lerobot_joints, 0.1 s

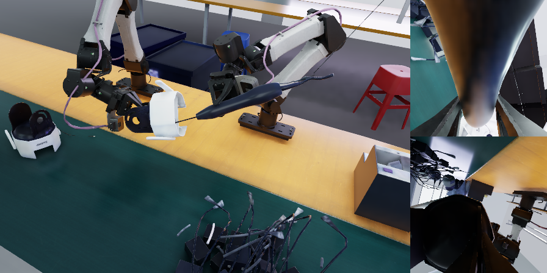R joints 17 109 68 -26 -70 95, 318 -15 152, -15 94 -32, -92 -25 -31, 3. L joints -45 50 23 2 -53 -89, 276 194 215, 95 17 -25, 30 -31 90, 35. Camera 881 421 580, -75 -32 -58, -44 90 7
{"right_j1.pos": 17.3, "right_j2.pos": 109.4, "right_j3.pos": 67.9, "right_j4.pos": -25.7, "right_j5.pos": -69.8, "right_j6.pos": 95.3, "right_grip.pos": 3, "left_j1.pos": -44.6, "left_j2.pos": 49.7, "left_j3.pos": 23.3, "left_j4.pos": 1.9, "left_j5.pos": -52.5, "left_j6.pos": -88.6, "left_grip.pos": 39}

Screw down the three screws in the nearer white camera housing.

{"right_j1.pos": 17.6, "right_j2.pos": 109.4, "right_j3.pos": 68.0, "right_j4.pos": -25.7, "right_j5.pos": -71.0, "right_j6.pos": 95.1, "right_grip.pos": 0, "left_j1.pos": -46.1, "left_j2.pos": 52.1, "left_j3.pos": 24.1, "left_j4.pos": 2.9, "left_j5.pos": -52.9, "left_j6.pos": -89.2, "left_grip.pos": 0}
